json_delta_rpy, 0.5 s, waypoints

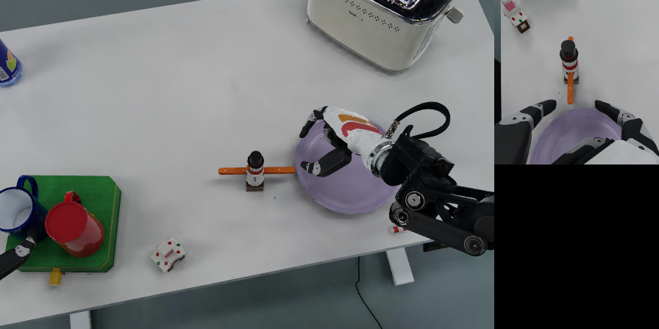R 479 -147 138, 11 65 -75, 99 -17 0, 45, tips -7 98 205, -9 165 211, -16 119 145, -37 124 145, -55 128 144. L 436 351 127, 70 -56 -44, 63 78 2, 84, tips -16 94 184, -15 202 188, 1 134 131, 21 141 129, 39 150 128. Camera 148 9 948, 37 -7 -93, -18 -98 0

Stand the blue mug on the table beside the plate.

{"right": {"position": {"x": -0.1, "y": -0.1, "z": -0.3}, "rotation": {"roll": 0.8, "pitch": -0.1, "yaw": 0.1}, "grip": 0.49, "thumb": {"thumb_x": 0.0, "thumb_y": 0.3, "thumb_z": 0.0}, "index": {"index_x": 0.0, "index_y": -0.2, "index_z": 0.0}, "middle": {"middle_x": 0.0, "middle_y": 0.0, "middle_z": -0.1}}, "left": {"position": {"x": 12.4, "y": -10.4, "z": -10.0}, "rotation": {"roll": -0.7, "pitch": -0.1, "yaw": 0.7}, "grip": 0.85, "thumb": {"thumb_x": 0.0, "thumb_y": 0.3, "thumb_z": 0.1}, "index": {"index_x": 0.1, "index_y": -0.3, "index_z": 0.0}}}
